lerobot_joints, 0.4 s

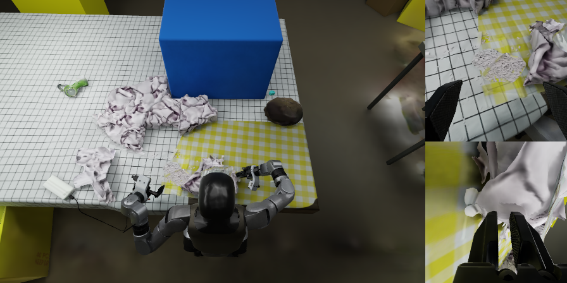R joints -52 -55 52 28 -87 -64 -34, 255 -105 48, 1 78 -62, -15 61 77, 10. L joints 22 40 72 -47 -20 71 -81, 164 274 188, 74 -34 -58, -39 -92 5, 82. Camera -161 19 1190, 47 1 -88, 2 -100 1
{"right_j1.pos": -52.4, "right_j2.pos": -55.5, "right_j3.pos": 52.2, "right_j4.pos": 28.0, "right_j5.pos": -86.6, "right_j6.pos": -64.1, "right_j7.pos": -33.6, "right_grip.pos": 12, "left_j1.pos": 21.9, "left_j2.pos": 39.9, "left_j3.pos": 72.1, "left_j4.pos": -47.0, "left_j5.pos": -20.0, "left_j6.pos": 71.2, "left_j7.pos": -80.9, "left_grip.pos": 100}

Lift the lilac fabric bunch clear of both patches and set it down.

{"right_j1.pos": -52.5, "right_j2.pos": -56.4, "right_j3.pos": 50.8, "right_j4.pos": 27.4, "right_j5.pos": -85.6, "right_j6.pos": -63.4, "right_j7.pos": -33.8, "right_grip.pos": 0, "left_j1.pos": 21.9, "left_j2.pos": 39.9, "left_j3.pos": 72.1, "left_j4.pos": -47.0, "left_j5.pos": -20.0, "left_j6.pos": 71.2, "left_j7.pos": -80.9, "left_grip.pos": 100}
